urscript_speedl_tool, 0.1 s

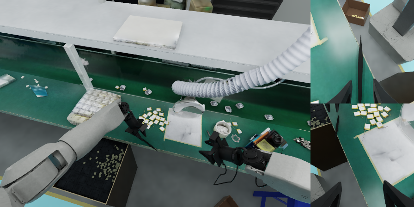R 235 693 259, -59 65 48, 64 1 77, 56. L -61 801 358, 50 76 -42, -64 -1 -77, 28. Base. Camera 860, 1 80 59, 100 -1 0

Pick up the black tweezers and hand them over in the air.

speedl(in_tool([0.057, 0.032, 0.038, -0.04, 0.04, -0.03]), a=5) # right
rq_move(99) # right
speedl(in_tool([-0.009, 0.000, 0.001, 0.03, -0.01, -0.02]), a=5) # left
rq_move(175) # left
set_base([0.000, 0.000, 0.00])
